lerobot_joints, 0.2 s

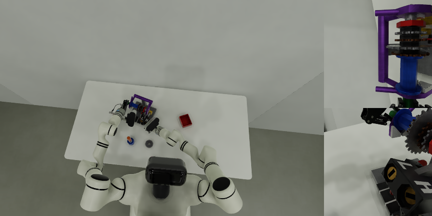R joints 48 129 -131 -49 20 22 14, 420 118 28, 50 56 -66, 75 -66 1, 0. L joints -19 -109 96 88 -20 -49 84, 519 240 142, 77 -11 -63, -60 23 -77, 16. Camera 19 3 1282, 38 0 -92, 3 -100 1
{"right_j1.pos": 48.3, "right_j2.pos": 129.0, "right_j3.pos": -130.7, "right_j4.pos": -49.2, "right_j5.pos": 20.4, "right_j6.pos": 21.6, "right_j7.pos": 13.8, "right_grip.pos": 0, "left_j1.pos": -18.7, "left_j2.pos": -108.9, "left_j3.pos": 95.9, "left_j4.pos": 88.1, "left_j5.pos": -19.6, "left_j6.pos": -49.0, "left_j7.pos": 83.7, "left_grip.pos": 26}

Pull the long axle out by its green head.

{"right_j1.pos": 48.1, "right_j2.pos": 129.0, "right_j3.pos": -130.8, "right_j4.pos": -49.8, "right_j5.pos": 20.4, "right_j6.pos": 23.8, "right_j7.pos": 14.0, "right_grip.pos": 0, "left_j1.pos": -18.7, "left_j2.pos": -108.9, "left_j3.pos": 95.9, "left_j4.pos": 88.1, "left_j5.pos": -19.6, "left_j6.pos": -49.0, "left_j7.pos": 83.7, "left_grip.pos": 0}
